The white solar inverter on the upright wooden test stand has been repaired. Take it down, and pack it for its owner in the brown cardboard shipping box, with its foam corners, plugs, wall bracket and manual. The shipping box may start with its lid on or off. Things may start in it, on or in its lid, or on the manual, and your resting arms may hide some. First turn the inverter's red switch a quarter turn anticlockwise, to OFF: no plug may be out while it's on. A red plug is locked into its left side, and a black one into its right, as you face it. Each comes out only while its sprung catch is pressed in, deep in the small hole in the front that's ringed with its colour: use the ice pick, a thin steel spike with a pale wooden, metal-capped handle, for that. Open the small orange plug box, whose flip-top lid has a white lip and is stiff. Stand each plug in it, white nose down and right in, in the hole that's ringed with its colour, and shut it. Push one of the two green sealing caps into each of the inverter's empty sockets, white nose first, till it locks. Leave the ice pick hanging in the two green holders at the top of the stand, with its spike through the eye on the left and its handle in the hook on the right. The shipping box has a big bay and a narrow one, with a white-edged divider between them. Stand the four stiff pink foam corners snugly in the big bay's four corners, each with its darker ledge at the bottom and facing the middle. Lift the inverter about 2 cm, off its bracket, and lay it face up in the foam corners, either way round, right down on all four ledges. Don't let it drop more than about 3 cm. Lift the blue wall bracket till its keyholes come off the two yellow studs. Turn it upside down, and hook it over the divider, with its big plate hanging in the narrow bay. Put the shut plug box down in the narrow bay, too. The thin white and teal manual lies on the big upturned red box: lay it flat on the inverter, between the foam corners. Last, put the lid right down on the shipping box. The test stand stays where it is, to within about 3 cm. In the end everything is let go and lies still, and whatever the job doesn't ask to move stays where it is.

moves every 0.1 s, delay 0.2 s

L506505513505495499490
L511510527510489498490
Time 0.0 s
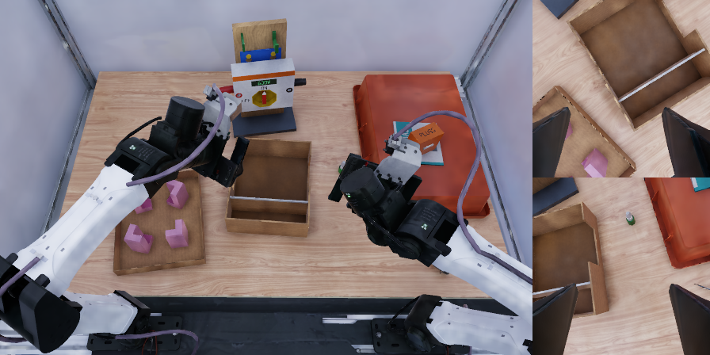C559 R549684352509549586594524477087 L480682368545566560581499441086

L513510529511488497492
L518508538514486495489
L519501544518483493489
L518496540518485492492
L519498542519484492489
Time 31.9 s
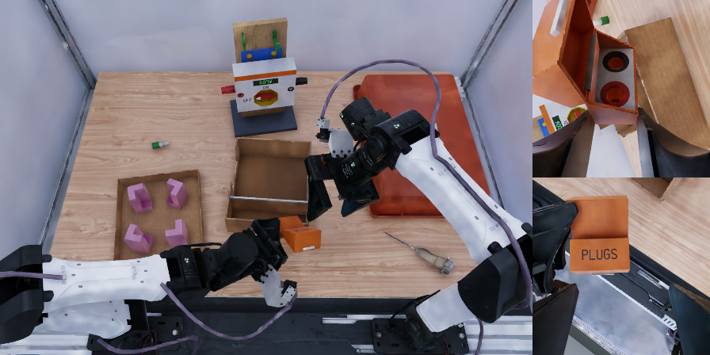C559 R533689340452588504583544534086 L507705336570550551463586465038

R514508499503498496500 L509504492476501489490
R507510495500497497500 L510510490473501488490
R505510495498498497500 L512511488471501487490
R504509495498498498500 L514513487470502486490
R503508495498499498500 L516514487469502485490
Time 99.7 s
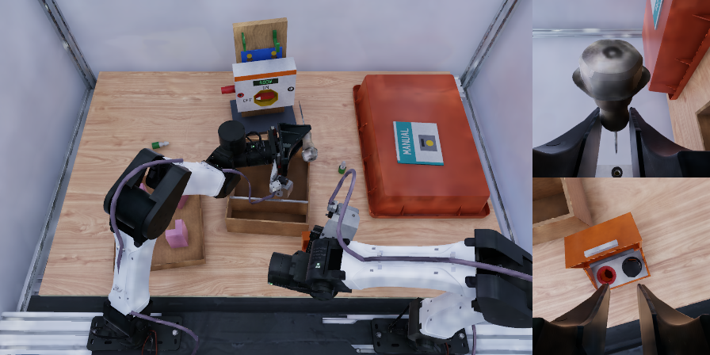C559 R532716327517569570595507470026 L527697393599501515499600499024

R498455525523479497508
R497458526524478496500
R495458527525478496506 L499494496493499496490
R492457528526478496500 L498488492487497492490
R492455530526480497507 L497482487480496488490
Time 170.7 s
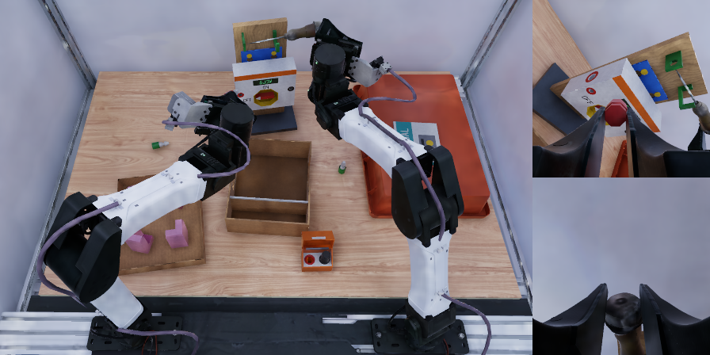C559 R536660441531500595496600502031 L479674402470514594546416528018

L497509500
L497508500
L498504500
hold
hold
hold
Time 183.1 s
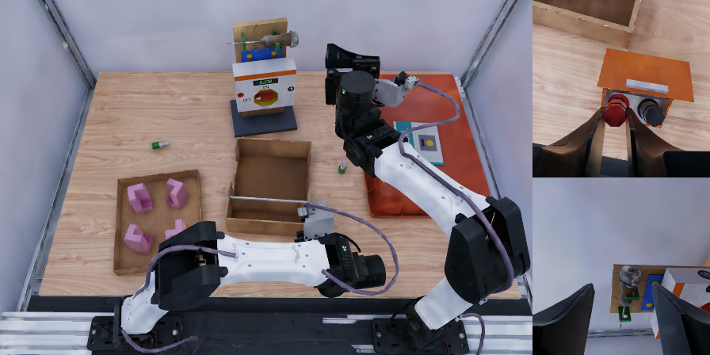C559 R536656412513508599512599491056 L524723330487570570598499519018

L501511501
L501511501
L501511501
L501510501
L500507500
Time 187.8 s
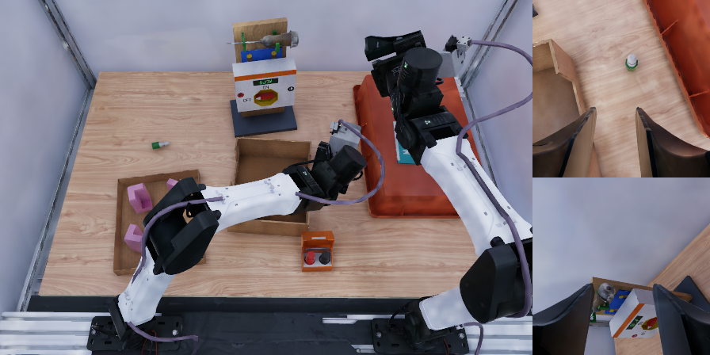C559 R557649410506513599546588486056 L542715382530554579593503463036

L520508514503510495500
L520505511503508494500
L519506511502507494500
L518506512502506495500
L517502513502505494500
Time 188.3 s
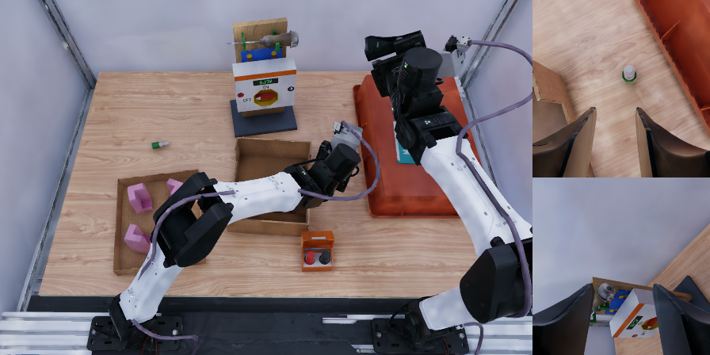C559 R557649410506513599545588486056 L544722386535553577590504457036

L518498513503505494500
L520494513503505493500
L520492514503505492500
L519491513503505492500
L517490511503505492500
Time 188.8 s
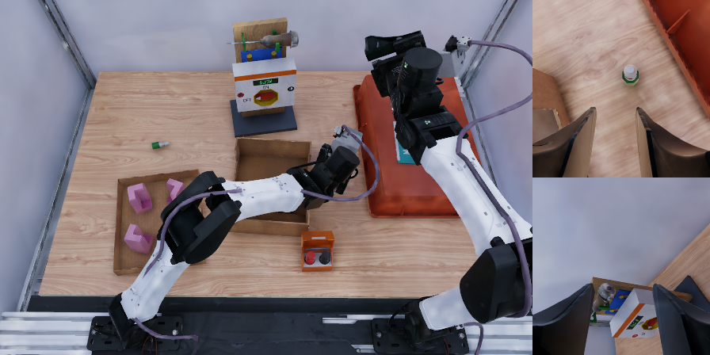C559 R557649410506513599545588486056 L545727388534555576589505456036

L517489509503505493500
L517487508503505493500
L517488507503505493500
L517488507503504493500
L514489506502504494500
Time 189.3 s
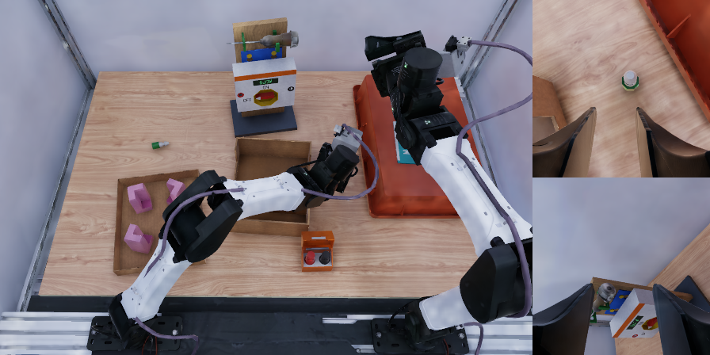C559 R557649410506513599545588486056 L545727389536554576589505455036

L509492505502502495500
L504495503501501497500
L501499501
hold
L499502499
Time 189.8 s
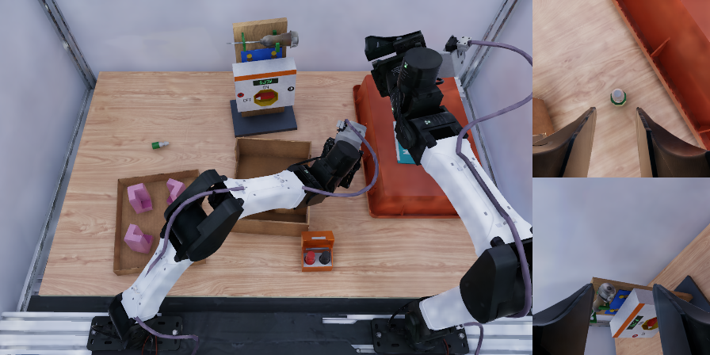C559 R557649410506513599545588486056 L549724391542549576588500452036

L499502499
L499502499
L499502499
L499502499
L499502499
L499502499
L499502499
L499502499
L499501499
L499501499
L501506503
L504509507
L505511509
L504508508
L502505508
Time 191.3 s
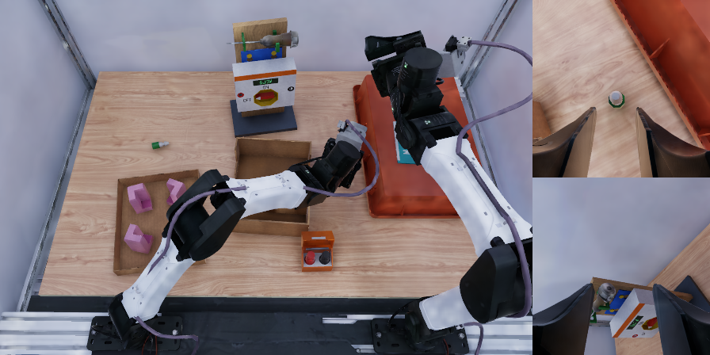C559 R557649410506513599545588486056 L551727392541550576588500452036

L502501509
L503500510
L502502510
L502504510
L502504508
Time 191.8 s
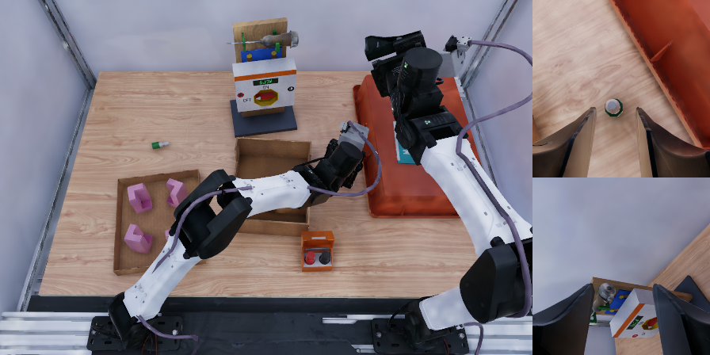C559 R557649410506513599545588486056 L552730394541550576588501453036

L502501507
L501499504
L500496503
L500496503
L500496503
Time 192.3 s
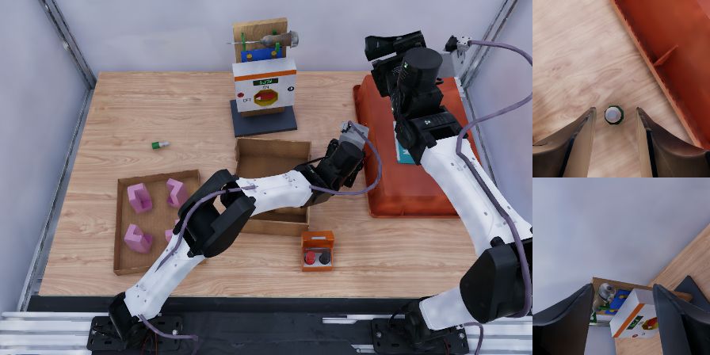C559 R557649410506513599545588486056 L552732395540551576588501453036

L500496503
L500496503
L500496502
L501496501
L502496500
L502496500
L502496500
L501497500
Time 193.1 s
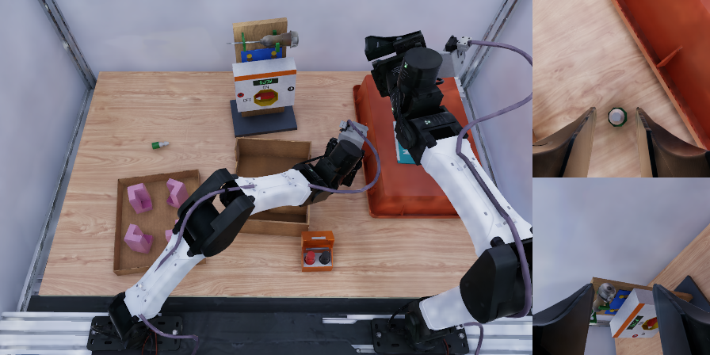C559 R557649410506513599545588486056 L552731396541551576588501452036

L501498500
L501498500
L501498500
L501498500
L501498500
hold
L501498500
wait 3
L501498500500501500463
L500497500500501500463
L500498500500501500476
L500498500500501500489
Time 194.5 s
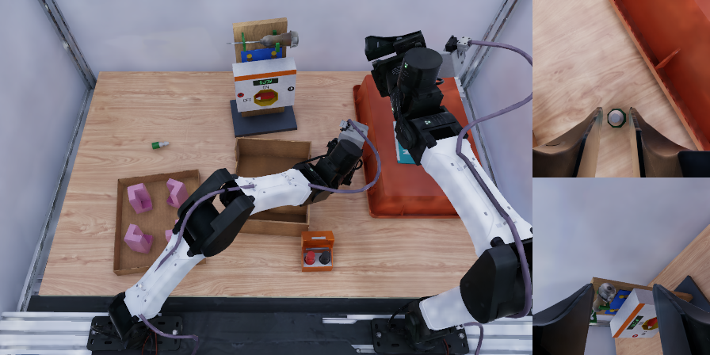C559 R557648410506513599545588486056 L552731396541550576588501452012

L499498500500500500489
L499499500500500500489
L498484501500499498490
L496469501499498497490
L496463501499498496490
L491451505496494489490
L486442509494490482490
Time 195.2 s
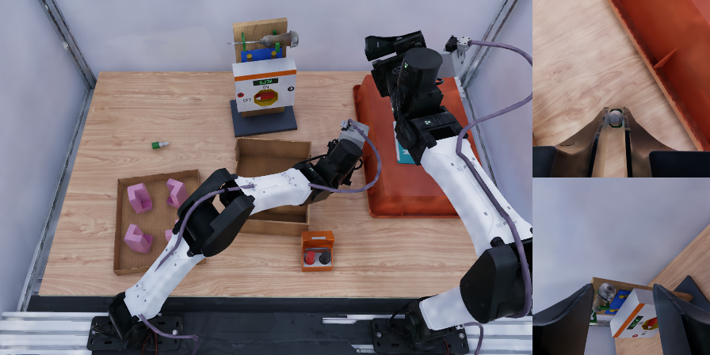C559 R557648410506513599545588486056 L552730396541551575588501452012

L481441511491487477490
L478444511490486474490
L478450508488486474490
L479457505487487474490
R499504495503499492500 L479465502485487475490
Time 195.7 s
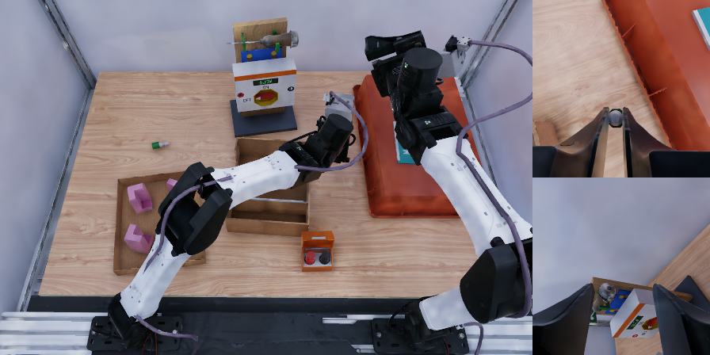C559 R557648410506513599545588486056 L547708402543544579590476464012

R498507489506498484500 L478469502484487476490
R496509484509497477500 L478470502484487476490
R493503483511496473500 L478469502484487476490
R492497484513495471500 L478465503485487475490
R492496485514495471500 L479461503485487474490
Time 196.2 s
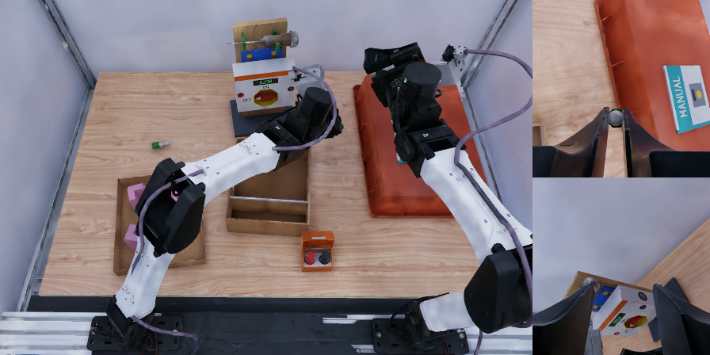C559 R557654406505509599558580490056 L540693406544541580582446482012

R494498486514496470500 L479456504486486473490
R493500487514495470500 L480452505487486473490
R491499488514495470500 L480450505487486472490
R490499488514494470500 L480450505487486472490
R489499489514494470500 L485464502490490480490
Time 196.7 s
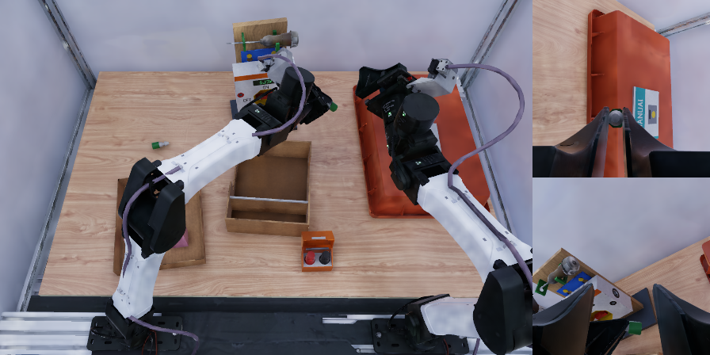C559 R557658400501494600582557502056 L533679409542539582564423504012

R488499489514493470500 L490479499492494487490
R487500490514493470500 L495492496495497494490
R486500491514493469500 L497499494496499497490
R484500492514493469500 L497498495497499498490
R484501493513493469500 L497498496497499498490
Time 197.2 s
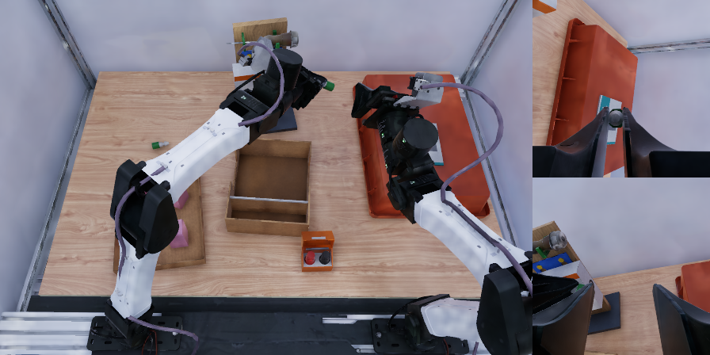C559 R555661396491483598596526513056 L530671411541537583550414514012

R484502495513493470500 L497498496
R484506496513493470500 L498497497
R483508499512493470505 L498497498
R482512501511494469505
R482514503511494469500
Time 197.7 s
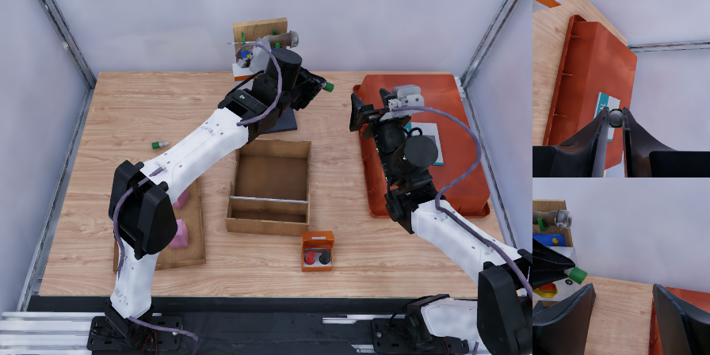C559 R552662393478473594598491520057 L529670410541539583548414516012

R482515503511494469500 L500503501
R482516504511494469500 L500503501
R481515505511493469500 L501503501
R482515506511494469500 L501503501
R484516507510494469500 L500503501
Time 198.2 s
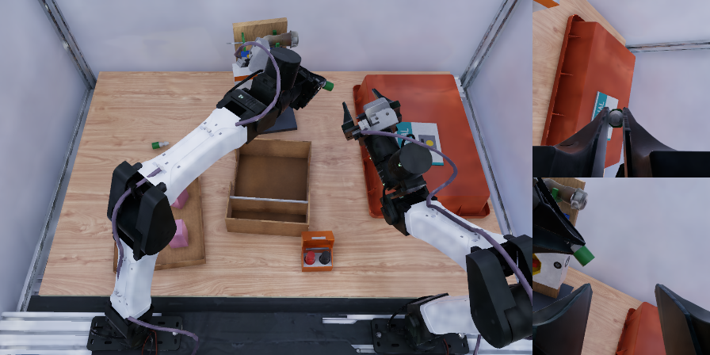C559 R548666394463472589587456522060 L529669410541538583548414516012

R486516508510495470500 L501503501
R488516508509495473500 L501503501
R488514508508496477500 L501503501
R488512508507496480500 L500503501
R489510508506496481500 L501503501
